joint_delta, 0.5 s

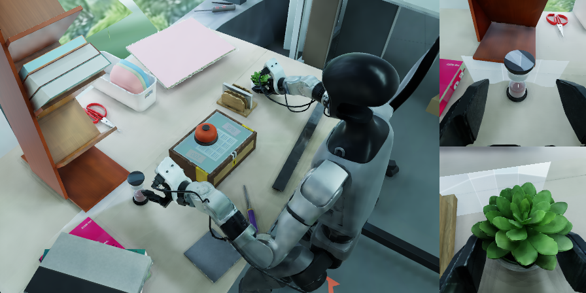R joints -38 -37 2 42 35 23 4, 421 -316 25, 85 -14 -50, -17 -99 -1, 62. L joints -19 47 9 -13 -55 44 18, 386 265 127, 93 7 -35, 7 -100 0, 66. Camera -129 679 1012, 38 -52 -76, -81 -59 0

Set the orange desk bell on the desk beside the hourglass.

R507499500491501506497518 L510489466410472531511518
